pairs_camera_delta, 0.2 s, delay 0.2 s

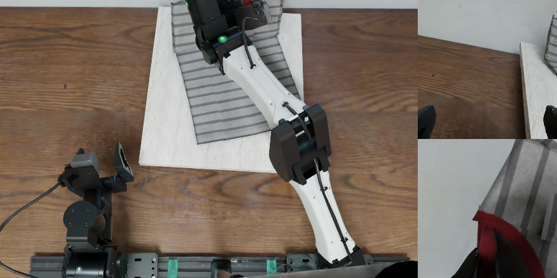R 76 -331 850, 41 -67 61, 34 74 58, 12. L -234 26 754, -10 -89 45, 98 -16 -9, 82. Camera 904, 1 -33 -95

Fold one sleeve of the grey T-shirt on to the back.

R: position x=-3 y=+38 z=+67 rotation rx=-9.9 ry=-1.7 rz=+0.0 grip=-12 | L: position x=+31 y=-14 z=+2 rotation rx=-6.8 ry=-1.9 rz=+15.5 grip=-22
